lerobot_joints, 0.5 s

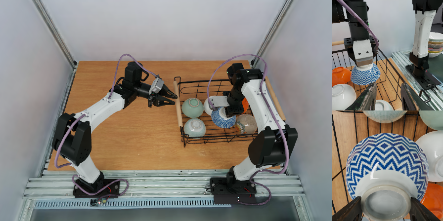R joints 5 91 89 -85 0 -90, 286 -282 185, 4 0 -100, 100 9 4, 48. L joints -28 98 74 4 80 22, 275 -35 299, -33 -94 -6, -94 33 -3, 27. Camera -151 2 941, 51 -1 -86, -1 -100 1
{"right_j1.pos": 5.3, "right_j2.pos": 91.4, "right_j3.pos": 88.6, "right_j4.pos": -84.6, "right_j5.pos": 0.3, "right_j6.pos": -90.3, "right_grip.pos": 51, "left_j1.pos": -28.2, "left_j2.pos": 98.4, "left_j3.pos": 74.5, "left_j4.pos": 3.6, "left_j5.pos": 79.7, "left_j6.pos": 22.3, "left_grip.pos": 30}

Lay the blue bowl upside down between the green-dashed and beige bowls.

{"right_j1.pos": 5.7, "right_j2.pos": 91.9, "right_j3.pos": 88.6, "right_j4.pos": -87.3, "right_j5.pos": 0.1, "right_j6.pos": -90.5, "right_grip.pos": 45, "left_j1.pos": -28.2, "left_j2.pos": 98.4, "left_j3.pos": 74.5, "left_j4.pos": 3.6, "left_j5.pos": 79.7, "left_j6.pos": 22.3, "left_grip.pos": 30}
